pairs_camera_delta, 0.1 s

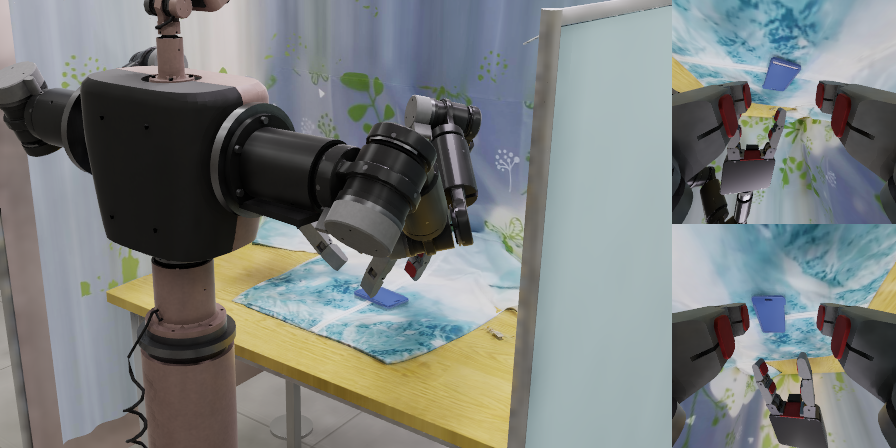R 114 118 1737, -29 71 64, -78 21 -59, 106. L 37 66 1840, 68 73 -14, 48 -29 83, 103. Camera 752, 0 -95 -33

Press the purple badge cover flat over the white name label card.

done
